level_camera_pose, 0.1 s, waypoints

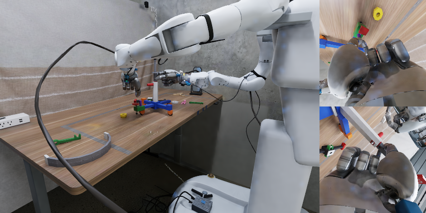R -27 118 1069, -86 29 -42, 43 -2 -90, 14, tips -46 -150 231, -44 -171 231, -20 -142 134, 1 -143 131, 21 -149 123. L -122 208 959, 6 100 5, -48 -2 88, 0, tips -57 161 212, -58 167 214, -32 149 122, -11 151 120, 9 157 112. Camera 329, 0 27 96, 100 0 0
R493530517414529458543498410014t500500500i500500500m500500500r500500500l500500500 L470552490506600505452498588000t500500500i500500500m500500500r500500500l500500500

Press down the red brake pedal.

R493530517414528457544498410000 L467555492501600500453500588000t500499500
